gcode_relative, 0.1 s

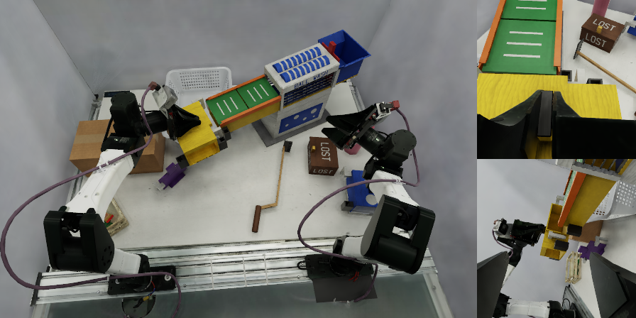R 338 -282 282, 76 65 8, 23 -14 -96, 83. L 382 105 289, 38 -92 -11, -92 -39 1, 12. Camera -141 10 932, 51 -3 -86, -7 -100 -1

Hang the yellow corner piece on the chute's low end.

T1 G91 G1 X0.0 Y0.0 Z0.0 A0.0 B0.0 C0.0 S83.6
T2 G91 G1 X1.4 Y-1.9 Z0.1 A-0.1 B-0.2 C0.0 S0.0
